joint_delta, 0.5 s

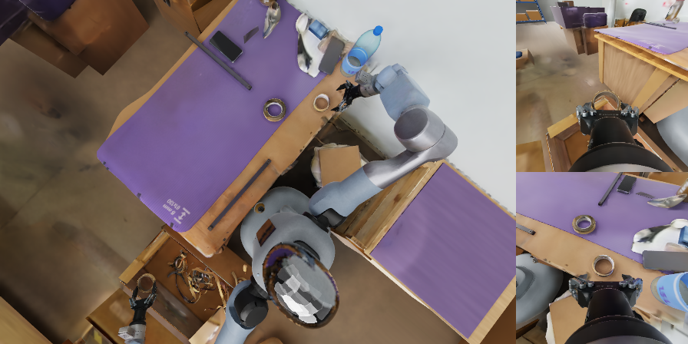R joints -55 -41 -40 85 88 12 -52, 235 -664 709, 37 17 -91, 42 -91 0, 103. L joints 114 -18 -70 -64 -47 -4 66, 343 634 584, 58 -43 -69, -58 -81 1, 87. Camera 229 -94 1739, 5 -6 -100, -75 -66 0

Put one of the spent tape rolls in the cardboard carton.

R500500500500500500500501 L491506526521493485497496
